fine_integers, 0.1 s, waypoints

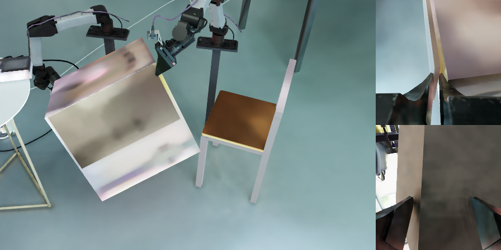R 271 -439 401, 58 75 -32, -77 63 8, 86. L 495 66 789, 36 -74 -57, -92 -20 -33, 8. Camera 1708 303 1802, -68 -6 -73, -12 99 4
27112,-43892,40069,-7911,17899,6656,8553,49489,6636,78938,18226,-17516,12487,800

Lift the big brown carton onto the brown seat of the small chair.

28105,-44661,44034,-7053,17788,6981,8022,48689,5184,82951,17766,-17630,12833,0
